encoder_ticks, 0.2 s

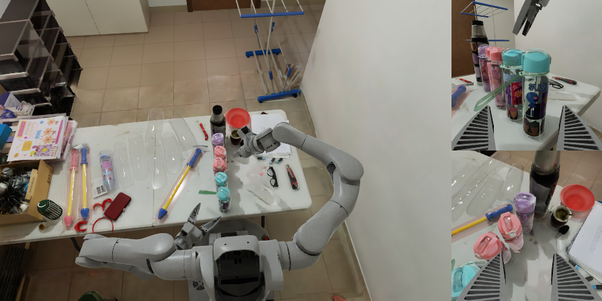R joints 24 -53 -89 -108 132 -57 -44, 573 -77 285, 41 26 -87, 54 -84 0, 82. L joints 7 77 153 -122 -18 -44 49, 320 95 142, 76 -60 -24, -62 -78 1, 115. Camera -167 40 1472, 53 -3 -84, -8 -100 -1
2326,1444,1041,820,3546,1400,1544,82,2129,2924,3787,657,1841,1548,2608,115

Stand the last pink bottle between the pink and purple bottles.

2327,1431,1043,808,3543,1396,1549,84,2129,2924,3787,657,1841,1548,2608,115
